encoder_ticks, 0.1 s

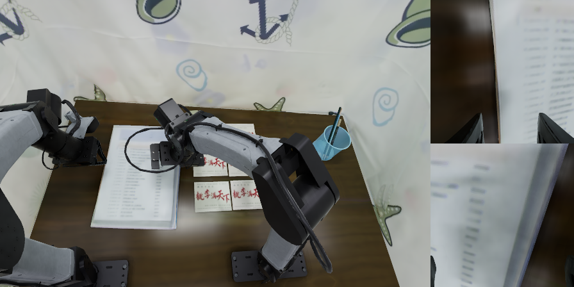R joints 38 105 69 -40 -8 32, 285 23 49, 10 25 -96, 14 -96 -24, 98. L joints 11 94 60 -54 18 14, 286 233 66, 9 -30 -95, -7 -95 29, 41. Camera -3 -5 706, 47 -14 -87, -7 -99 12
2484,3247,2839,1587,1956,2412,98,2175,3113,2727,1432,2252,2209,41

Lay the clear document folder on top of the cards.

2503,3219,2805,1622,1972,2507,98,2175,3134,2710,1450,2270,2220,40
